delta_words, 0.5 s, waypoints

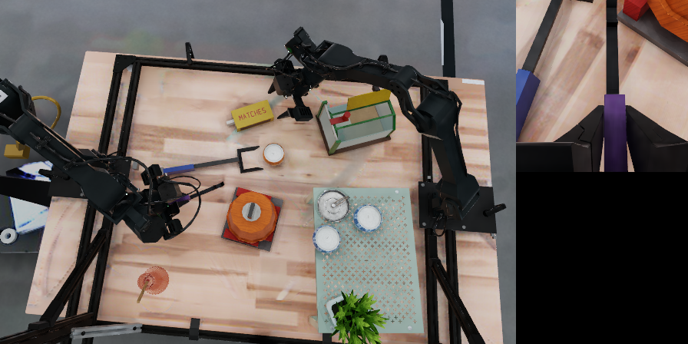R 57 956 446, -60 78 -18, 31 2 -95, 76. L -188 936 168, 56 79 23, 39 -1 -92, 13. Camera 1005, 1 97 25, 100 -1 0

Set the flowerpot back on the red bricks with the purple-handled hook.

R down 1 ccw 1 L left 6 down 38 away 2 ccw 4 close 13
